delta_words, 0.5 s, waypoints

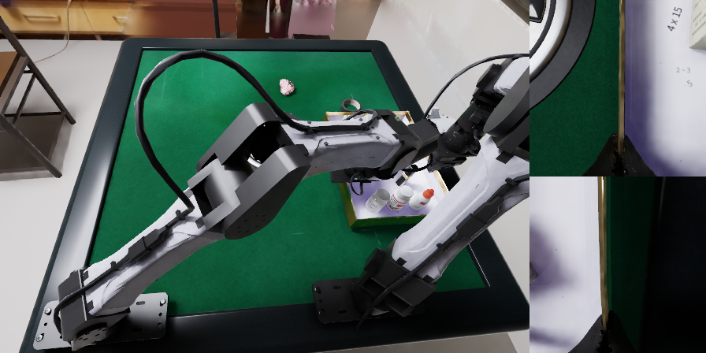R 440 515 381, 1 100 0, 100 -1 9, 3. L 212 518 369, -6 85 53, 100 2 9, 3. Camera 557, 6 84 55, 100 -7 0

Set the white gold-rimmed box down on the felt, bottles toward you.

R left 3 down 11 near 3 tipnear 1 close 2 L left 3 down 10 near 2 tipnear 1 tipleft 1 close 3
